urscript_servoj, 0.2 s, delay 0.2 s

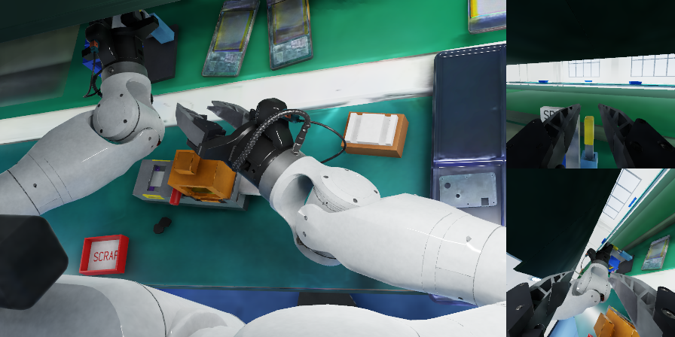R joints -62 -49 12 -114 94 -25 4, 348 124 200, 56 82 12, 51 -22 -83, 59. L joints 51 -36 -18 -84 -55 -31 55, 597 374 179, 94 33 12, 34 -94 0, 28. Camera 19 -339 817, 32 48 -82, 17 -88 -45
servoj([-1.0753, -0.8621, 0.2020, -1.9976, 1.6407, -0.4315, 0.0646]) # right
rq_move(63) # right
servoj([0.8853, -0.6265, -0.3220, -1.4699, -0.9581, -0.5362, 0.9569]) # left
rq_move(165) # left

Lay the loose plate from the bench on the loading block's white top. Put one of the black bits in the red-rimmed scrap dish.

servoj([-0.7555, -0.6388, -0.1186, -2.0738, 1.3020, -0.2331, 0.1233]) # right
rq_move(61) # right
rq_move(162) # left
